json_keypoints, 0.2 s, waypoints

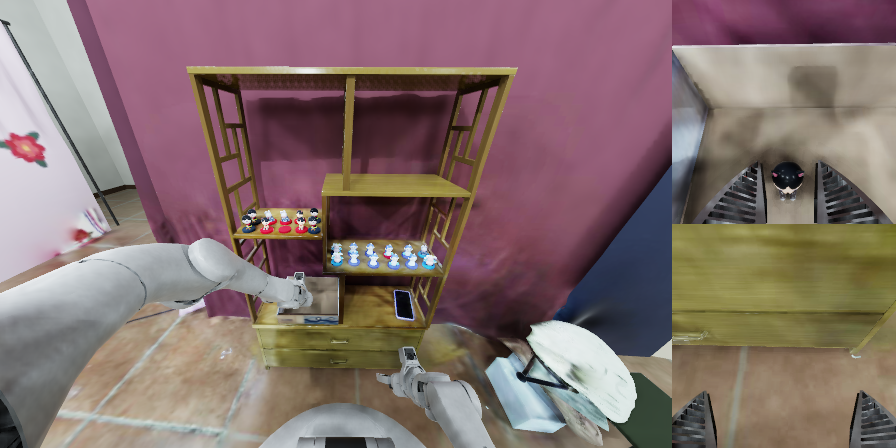R 427 -204 -70, 50 4 -86, 3 -100 -4, 119. L 702 172 31, 62 -1 -79, -2 -100 0, 44. Base. Camera 32 25 784, 89 0 -45, 0 -100 1
{"right": {"points": [366.7, -209.7, 33.3, 425.2, -135.0, -67.8, 428.7, -273.9, -72.9]}, "left": {"points": [627.6, 173.5, 125.5, 701.1, 140.3, 31.1, 702.1, 204.5, 31.1]}, "base": [0.0, 0.0, 0.000]}

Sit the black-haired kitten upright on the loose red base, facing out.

{"right": {"points": [366.7, -209.7, 33.1, 425.1, -135.0, -68.0, 428.5, -273.9, -73.1]}, "left": {"points": [627.5, 173.6, 125.4, 700.9, 143.2, 30.9, 701.7, 201.7, 30.8]}, "base": [-0.1, 0.1, 0.000]}
